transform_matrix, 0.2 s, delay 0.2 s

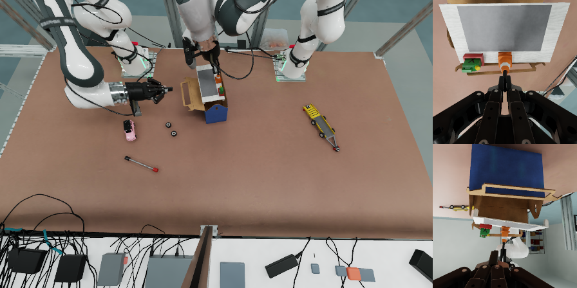R 375 -182 304, -37 86 -35, -92 -39 1, 0. L 278 29 316, -15 23 -96, -97 -19 11, 7. Camera 839 28 932, -32 0 -95, -2 100 1
right matrix: 0.121 -0.922 -0.367 0.375 -0.325 -0.387 0.863 -0.182 -0.938 0.015 -0.347 0.304; gripper: 0.000
left matrix: 0.161 -0.975 -0.154 0.278 -0.953 -0.194 0.232 0.029 -0.256 0.109 -0.960 0.316; gripper: 0.007

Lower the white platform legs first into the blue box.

left matrix: 0.160 -0.975 -0.154 0.279 -0.953 -0.194 0.234 0.027 -0.258 0.109 -0.960 0.315; gripper: 0.000
